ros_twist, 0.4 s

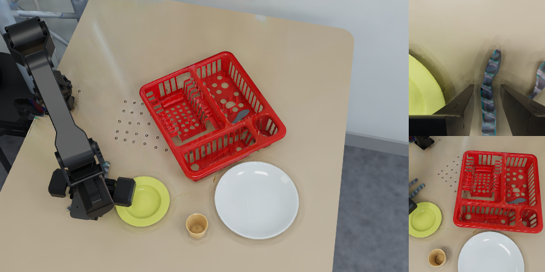R 172 -249 17, -1 2 -100, -100 0 1, 25. Camera 490 -685 1133, -8 50 -86, 99 15 0

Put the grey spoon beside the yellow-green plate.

twist: {linear: {x: 0.001, y: -0.002, z: 0.081}, angular: {x: 0.00, y: 0.00, z: 0.00}}
gripper: {position: 0.026}
